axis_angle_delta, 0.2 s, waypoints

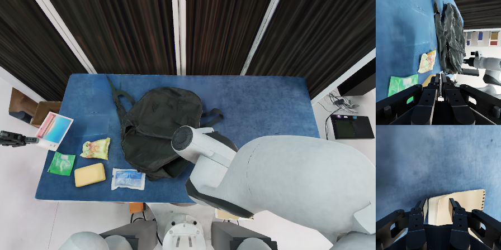R 333 -128 41, -3 -43 -90, -5 -90 43, 35. L 390 562 127, 7 -93 -36, 2 -36 93, 3. Camera 181 -2 840, 37 0 -93, 1 -100 1

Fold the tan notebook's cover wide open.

right position: 0.1 -0.6 -0.1; gripper: 3.5
left position: -0.7 -2.2 1.5; rotation: 0.43 0.00 -0.90 2.1; gripper: 0.0
